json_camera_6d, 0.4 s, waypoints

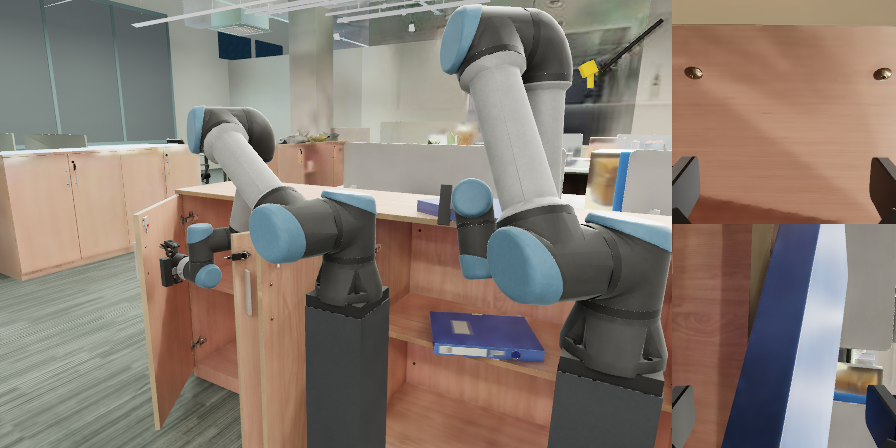R 358 -23 1111, 35 10 93, 11 -99 6, 85. L -601 120 1536, -75 -15 65, 0 -97 -22, 85. Camera 678, 0 -97 -22
{"right": {"position": [0.358, -0.023, 1.111], "rotation": [-0.932, -0.084, 0.353, 0.114, -0.992, 0.063], "gripper": 0.085}, "left": {"position": [-0.601, 0.120, 1.536], "rotation": [-0.665, 0.168, -0.728, -0.003, -0.975, -0.223], "gripper": 0.085}}

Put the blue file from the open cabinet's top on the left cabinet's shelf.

{"right": {"position": [0.373, -0.019, 1.173], "rotation": [-0.936, -0.083, 0.341, 0.028, -0.986, -0.163], "gripper": 0.085}, "left": {"position": [-0.601, 0.121, 1.536], "rotation": [-0.664, 0.169, -0.729, -0.003, -0.975, -0.224], "gripper": 0.085}}
